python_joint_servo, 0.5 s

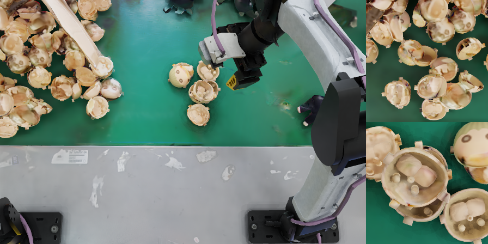R joints 14 112 91 -70 -26 -99, 336 -145 105, -13 42 -90, 93 36 4, 75. L joints 14 78 97 -83 6 11, 277 347 302, 47 0 -88, 1 -100 0, 94. Camera -7 -8 849, 28 -6 -96, -1 -100 6
right.servo_j([0.236, 1.957, 1.586, -1.228, -0.449, -1.721])
right.gripper.move(0.075)
left.servo_j([0.239, 1.353, 1.698, -1.442, 0.107, 0.196])
left.gripper.move(0.094)

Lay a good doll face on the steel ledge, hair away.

right.servo_j([0.227, 2.021, 1.616, -1.299, -0.478, -1.903])
